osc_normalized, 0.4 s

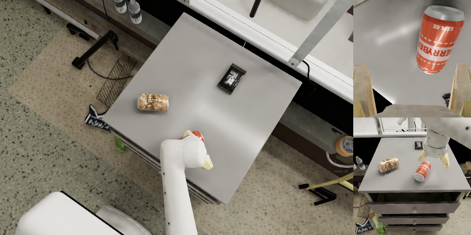R 531 -119 88, 24 -7 -97, 40 92 3, 125. Camera 345 -153 1202, 22 14 -97, 55 -84 0

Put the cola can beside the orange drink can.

[0.020, 0.107, -0.089, 0.008, 0.002, -0.071, -0.51]
